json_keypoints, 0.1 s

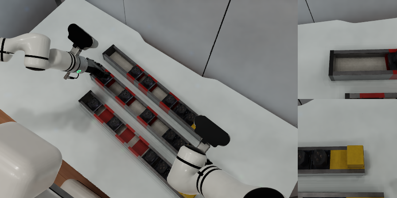R 388 -224 110, 35 -5 -94, -13 -99 0, 49. L 452 227 107, 50 -7 -86, -14 -99 0, 51. Camera 135 -207 990, 33 24 -91, 58 -81 0
{"right": {"points": [346.9, -217.6, 222.5, 392.9, -189.4, 110.0, 383.8, -257.7, 110.2]}, "left": {"points": [391.7, 235.8, 210.3, 446.8, 192.3, 106.7, 456.9, 262.2, 106.8]}}

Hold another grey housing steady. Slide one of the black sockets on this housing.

{"right": {"points": [346.8, -216.0, 211.8, 393.0, -186.8, 99.4, 383.8, -256.0, 99.4]}, "left": {"points": [391.8, 235.8, 205.0, 446.9, 192.0, 101.6, 457.1, 262.5, 101.6]}}
